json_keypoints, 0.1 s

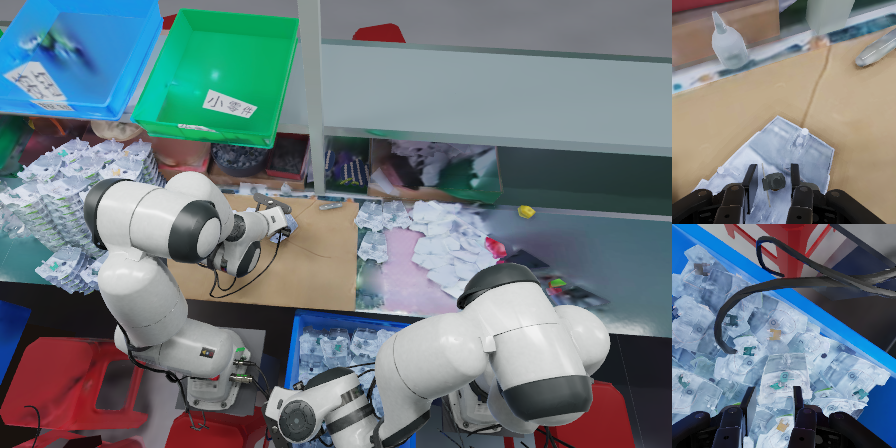R -120 91 67, 1 0 -100, 85 53 0, 35. L 429 258 28, 43 -16 -89, -35 -94 0, 31. Camera -49 31 1155, 40 3 -91, 8 -100 0
{"right": {"points": [-120.7, 91.1, 187.1, -143.3, 76.3, 67.0, -96.8, 105.3, 67.2]}, "left": {"points": [377.4, 277.8, 134.4, 420.3, 234.2, 28.0, 438.1, 282.3, 27.8]}}

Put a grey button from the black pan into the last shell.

{"right": {"points": [-120.5, 91.1, 187.0, -143.1, 76.2, 67.0, -96.9, 105.2, 67.1]}, "left": {"points": [376.4, 278.6, 139.0, 418.2, 232.1, 32.6, 438.3, 286.4, 32.5]}}
